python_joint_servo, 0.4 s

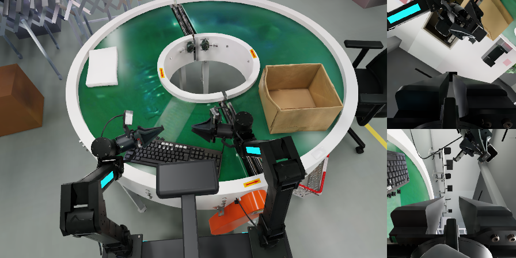R joints 11 106 49 58 -70 90, 370 -23 221, 18 98 1, 0 -1 100, 24. L joints 4 88 37 79 74 -64, 322 102 296, 31 -94 12, 78 18 -60, 4. Camera -143 -8 961, 57 -1 -82, -6 -100 -3
right.servo_j([0.198, 1.843, 0.854, 1.012, -1.216, 1.571])
right.gripper.move(0.024)
left.servo_j([0.061, 1.541, 0.641, 1.373, 1.284, -1.125])
left.gripper.move(0.004)

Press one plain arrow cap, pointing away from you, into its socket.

right.servo_j([0.237, 2.029, 0.966, 1.344, -1.316, 1.882])
left.servo_j([0.015, 1.575, 0.741, 0.987, 1.331, -1.543])
left.gripper.move(0.000)
